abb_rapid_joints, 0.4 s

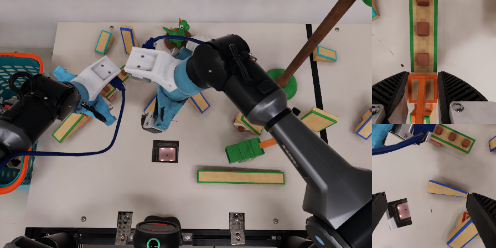R joints 35 107 -97 21 63 -44, 332 49 161, 12 49 -87, 97 -26 -1, 94. L joints -19 93 -61 12 42 20, 368 207 73, 39 2 -92, -64 -71 -29, 31. Camera 117 -22 690, 28 1 -96, 1 -100 0
T_ROB_R: MoveAbsJ [34.6,106.9,-96.9,21.3,62.6,-44.4], vmax, fine, tool0;
T_ROB_R: g_MoveTo 93.7;
T_ROB_L: MoveAbsJ [-19.2,93.1,-61.1,12.2,41.7,19.8], vmax, fine, tool0;
T_ROB_L: g_MoveTo 30.9;

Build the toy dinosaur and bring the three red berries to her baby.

T_ROB_R: g_MoveTo 93.8;
T_ROB_L: MoveAbsJ [-19.2,92.4,-59.7,12.8,41.8,19.5], vmax, fine, tool0;
T_ROB_L: g_MoveTo 0.0;
